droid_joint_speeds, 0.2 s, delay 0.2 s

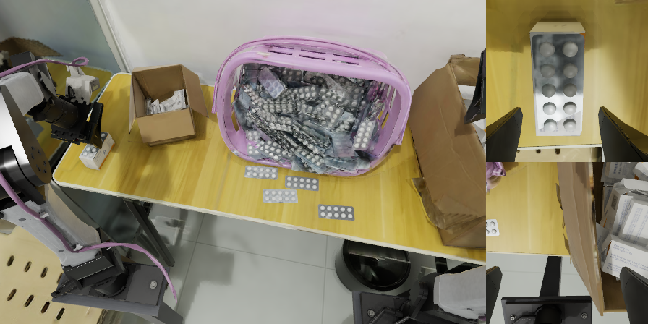R joints -12 85 110 -87 -4 -9, 276 -359 313, 47 -2 -88, -3 -100 1, 87. L joints 31 96 65 -40 16 34, 307 464 77, 42 -6 -91, -11 -99 2, 57. Camera -121 17 716, 54 7 -84, 12 -99 0

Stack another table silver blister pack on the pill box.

[0.00, 0.00, 0.00, 0.00, 0.00, 0.00, 0.00, -0.15, -0.25, 0.27, -0.39, -0.07, -0.14, 0.35]
